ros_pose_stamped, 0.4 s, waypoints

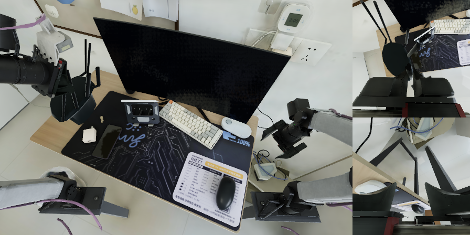R 222 -401 19, 9 -3 -100, -86 -50 -6, 87. L 253 325 352, 64 -28 -72, -52 -84 -13, 10. Camera -84 -5 719, 54 3 -84, 3 -100 -1
right_pose: {position: {x: 0.2225, y: -0.4006, z: 0.0190}, orientation: {x: -0.866, y: 0.498, z: -0.043, w: 0.010}}
right_gripper: {position: 0.0867}
left_pose: {position: {x: 0.2534, y: 0.3253, z: 0.3518}, orientation: {x: 0.885, y: -0.276, z: 0.373, w: 0.043}}
left_gripper: {position: 0.0103}

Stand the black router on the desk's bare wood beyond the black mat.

right_pose: {position: {x: 0.2316, y: -0.4953, z: -0.1149}, orientation: {x: -0.845, y: 0.534, z: -0.009, w: 0.008}}
right_gripper: {position: 0.0870}
left_pose: {position: {x: 0.3938, y: 0.3989, z: 0.3065}, orientation: {x: 0.835, y: -0.370, z: 0.406, w: 0.042}}
left_gripper: {position: 0.0000}
